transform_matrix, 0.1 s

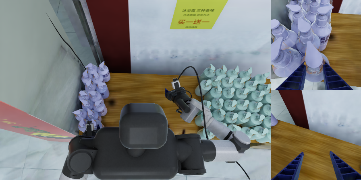R 415 -232 260, 75 27 -61, 34 -94 0, 62. L 184 259 185, 79 7 -61, 8 -100 0, 36. Camera -40 3 1474, 34 -1 -94, -1 -100 0
right matrix: 0.573 0.341 0.746 0.415 0.207 -0.940 0.271 -0.232 0.793 -0.001 -0.609 0.260; gripper: 0.062
left matrix: 0.612 0.084 0.787 0.184 0.051 -0.996 0.067 0.259 0.789 -0.001 -0.614 0.185; gripper: 0.036

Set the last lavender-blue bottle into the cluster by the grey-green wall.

right matrix: 0.572 0.342 0.745 0.415 0.207 -0.940 0.272 -0.233 0.794 -0.001 -0.608 0.260
left matrix: 0.612 0.084 0.787 0.184 0.052 -0.996 0.066 0.259 0.790 0.000 -0.614 0.185; gripper: 0.054
